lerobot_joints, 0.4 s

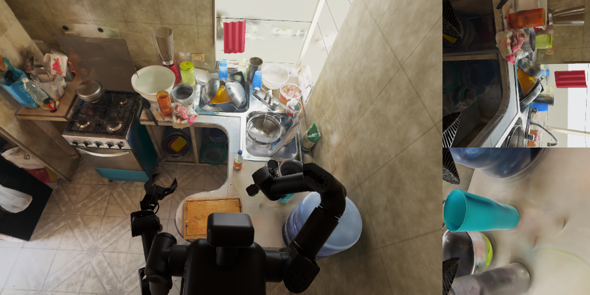R joints -130 -31 144 -129 -20 58 57, 430 -292 191, 18 -47 -86, 90 44 -5, 95. L joints 14 7 26 -127 6 35 -37, 486 333 171, 93 -26 -27, -27 -96 1, 95. Camera -103 27 1383, 55 1 -84, 5 -100 2
{"right_j1.pos": -129.8, "right_j2.pos": -31.2, "right_j3.pos": 143.8, "right_j4.pos": -129.1, "right_j5.pos": -19.7, "right_j6.pos": 58.3, "right_j7.pos": 56.7, "right_grip.pos": 100, "left_j1.pos": 14.4, "left_j2.pos": 7.4, "left_j3.pos": 26.4, "left_j4.pos": -127.1, "left_j5.pos": 6.2, "left_j6.pos": 35.0, "left_j7.pos": -37.1, "left_grip.pos": 100}

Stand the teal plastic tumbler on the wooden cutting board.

{"right_j1.pos": -136.4, "right_j2.pos": -37.4, "right_j3.pos": 149.6, "right_j4.pos": -129.6, "right_j5.pos": -23.4, "right_j6.pos": 53.8, "right_j7.pos": 51.8, "right_grip.pos": 100, "left_j1.pos": 14.4, "left_j2.pos": 7.4, "left_j3.pos": 26.4, "left_j4.pos": -127.1, "left_j5.pos": 6.2, "left_j6.pos": 35.0, "left_j7.pos": -37.1, "left_grip.pos": 100}
